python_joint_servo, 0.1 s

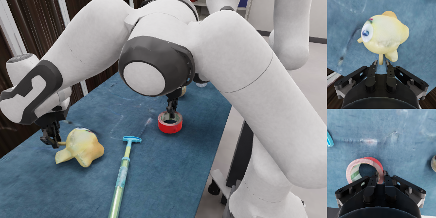R joints 10 11 16 -150 -9 160 -17, 379 -53 44, -1 -1 -100, 11 -99 1, 13. L joints 19 44 -18 -89 16 130 100, 702 306 78, 0 0 -100, -51 86 0, 27. Camera 118 671 662, 31 -73 -61, -92 -39 0
right.servo_j([0.179, 0.199, 0.273, -2.617, -0.160, 2.792, -0.297])
right.gripper.move(0.013)
left.servo_j([0.337, 0.765, -0.314, -1.546, 0.280, 2.264, 1.739])
left.gripper.move(0.027)

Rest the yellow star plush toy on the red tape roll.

right.servo_j([0.201, 0.228, 0.254, -2.593, -0.187, 2.803, -0.262])
right.gripper.move(0.000)
